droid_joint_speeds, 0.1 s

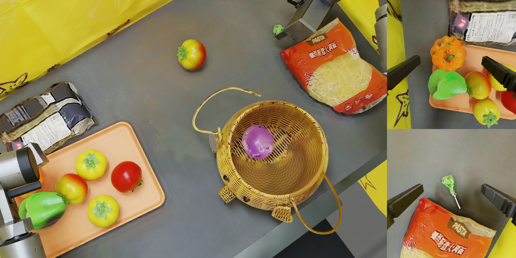R joints 153 -106 -27 -54 -44 78 -56, 596 -347 68, 28 11 -95, 38 -92 1, 86. L joints -138 -93 107 -56 -6 90 -16, 628 355 119, 25 2 -97, 0 -100 -2, 91. Camera 287 146 1116, 21 -14 -97, -57 -82 0

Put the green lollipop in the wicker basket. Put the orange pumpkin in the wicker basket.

[0.04, 0.10, 0.02, 0.35, -0.06, -0.05, -0.02, 0.50, 0.02, 0.00, 0.00, 0.14, 0.00, -0.15, 0.01, 0.00]
